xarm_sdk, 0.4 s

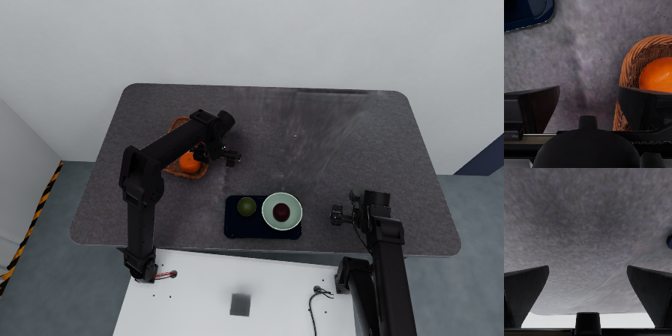R 185 -331 118, 51 -6 -86, 11 99 0, 88. L 362 122 105, 9 -1 -100, 16 99 0, 67. Camera -170 -16 946, 53 2 -85, 5 -100 1
right.set_servo_cartesian([185.4, -330.9, 117.8, -179.8, 30.8, 174.0])
right.set_gripper_position(848)
left.set_servo_cartesian([362.4, 121.8, 104.9, 179.8, 5.0, 170.6])
left.set_gripper_position(647)

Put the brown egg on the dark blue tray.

right.set_servo_cartesian([185.3, -330.9, 117.9, -179.8, 30.8, 174.1])
right.set_gripper_position(850)
left.set_servo_cartesian([399.3, 176.4, 108.5, 180.2, 6.7, 185.5])
left.set_gripper_position(646)
